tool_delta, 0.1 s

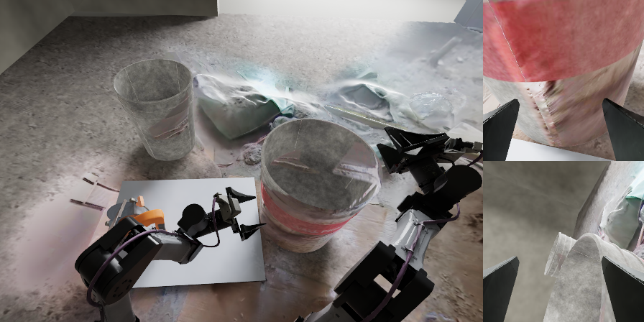R 398 460 461, -23 -17 96, 29 93 23, 87. L 67 685 365, 94 -13 30, 32 13 -94, 87. Camera 849, 2 77 63, 100 -3 0

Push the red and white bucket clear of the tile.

R511472511501503481501 L464504502510491489500
